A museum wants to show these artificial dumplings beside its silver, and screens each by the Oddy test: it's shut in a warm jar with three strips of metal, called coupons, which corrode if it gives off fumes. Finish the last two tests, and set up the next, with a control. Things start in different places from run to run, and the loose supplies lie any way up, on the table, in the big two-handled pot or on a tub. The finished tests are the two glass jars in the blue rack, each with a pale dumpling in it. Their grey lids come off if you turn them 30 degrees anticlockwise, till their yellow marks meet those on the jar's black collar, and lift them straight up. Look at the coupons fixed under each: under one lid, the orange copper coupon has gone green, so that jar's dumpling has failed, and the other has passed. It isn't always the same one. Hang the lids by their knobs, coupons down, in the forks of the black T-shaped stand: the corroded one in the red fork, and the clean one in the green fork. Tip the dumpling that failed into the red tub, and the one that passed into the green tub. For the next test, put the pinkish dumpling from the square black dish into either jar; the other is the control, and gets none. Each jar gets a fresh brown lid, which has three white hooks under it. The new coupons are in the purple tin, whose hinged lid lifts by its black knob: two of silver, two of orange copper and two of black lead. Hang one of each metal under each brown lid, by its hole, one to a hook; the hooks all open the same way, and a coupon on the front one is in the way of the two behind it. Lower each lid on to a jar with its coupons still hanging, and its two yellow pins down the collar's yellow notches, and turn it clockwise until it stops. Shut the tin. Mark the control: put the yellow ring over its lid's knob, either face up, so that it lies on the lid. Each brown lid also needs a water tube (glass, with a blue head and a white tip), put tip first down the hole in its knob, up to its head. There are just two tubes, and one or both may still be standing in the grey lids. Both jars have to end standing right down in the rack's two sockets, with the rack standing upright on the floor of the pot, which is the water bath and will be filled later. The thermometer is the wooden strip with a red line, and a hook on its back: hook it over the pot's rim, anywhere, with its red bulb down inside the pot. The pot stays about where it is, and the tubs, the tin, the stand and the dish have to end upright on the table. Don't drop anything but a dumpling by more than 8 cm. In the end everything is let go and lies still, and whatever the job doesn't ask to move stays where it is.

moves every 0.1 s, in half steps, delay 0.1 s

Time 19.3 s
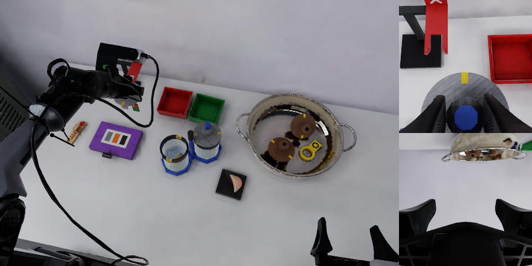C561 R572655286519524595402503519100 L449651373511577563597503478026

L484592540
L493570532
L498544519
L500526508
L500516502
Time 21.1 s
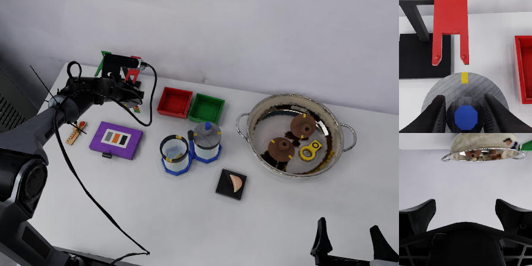C561 R572655286519524595402503519100 L445667384511577563598503479026

L495496544
L501496534
L506496527
L508496527
L508496527
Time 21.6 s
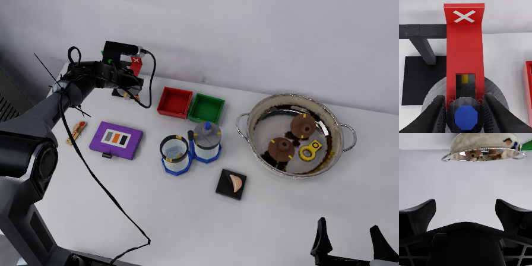C561 R572655286519524595402503519100 L445667393512577563598502479026

L507496525
L507496523
L509496521
L507502513
L505506505
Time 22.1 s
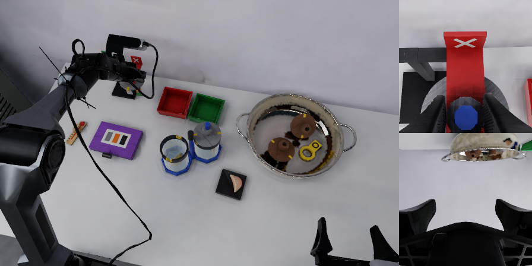C561 R572655286519524595402503519100 L446667399512577562598501479026

L502506500
hold
hold
L502496500
L502496500
L502496500
